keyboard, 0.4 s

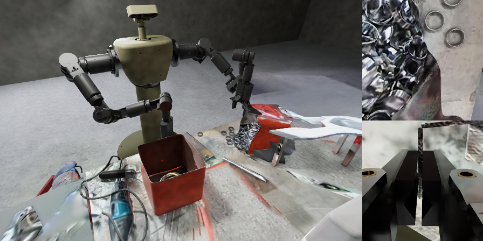R -79 788 861, 0 100 0, -42 1 -91, 3. L 353 618 992, 0 100 7, -50 -6 86, 78. Camera 821, 0 56 83, 100 0 0

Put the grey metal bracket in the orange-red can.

R> d23 r141 s12 i3 q15 l3 x3
